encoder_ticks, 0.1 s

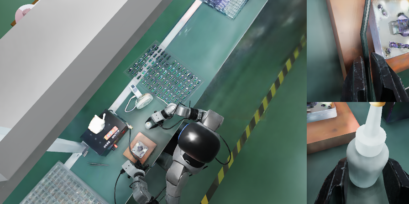R joints -6 -12 19 -20 -8 30 51, 241 14 33, 35 83 -45, 92 -39 0, 32. L joints 29 60 34 -34 -87 66 -3, 173 205 41, 45 -43 -78, -19 -90 38, 6. Camera 115 142 1213, 15 -21 -97, -81 -59 0
1976,1913,2267,1820,1958,2391,2625,32,2376,2736,2432,1661,1063,2804,2008,6

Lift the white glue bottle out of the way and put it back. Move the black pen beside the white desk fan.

1978,1896,2247,1746,1968,2459,2651,22,2415,2740,2514,1655,1041,2814,1937,0
